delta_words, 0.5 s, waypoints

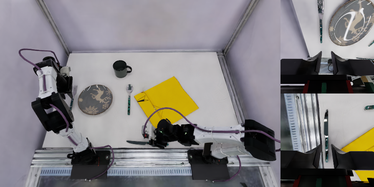R 48 907 241, -70 72 6, 8 -1 100, 37. L -417 814 469, -1 99 15, 100 -1 9, 36. Camera 956, -2 86 51, 100 2 0

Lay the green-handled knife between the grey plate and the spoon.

R left 6 down 33 tipleft 1 close 1 L right 0 tipaway 0 open 1
